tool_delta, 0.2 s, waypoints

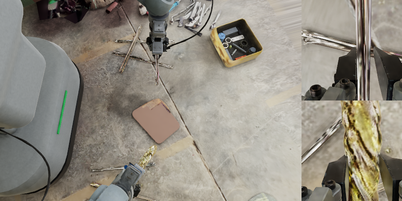R -67 886 -24, 12 98 18, 82 0 -57, 27. L 27 895 493, 0 98 -20, -100 0 1, 16. Camera 979, 0 95 31, 100 0 0

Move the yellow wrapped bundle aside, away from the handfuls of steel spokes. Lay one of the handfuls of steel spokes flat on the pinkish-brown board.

R513525508499499499473 L534493509501500499484
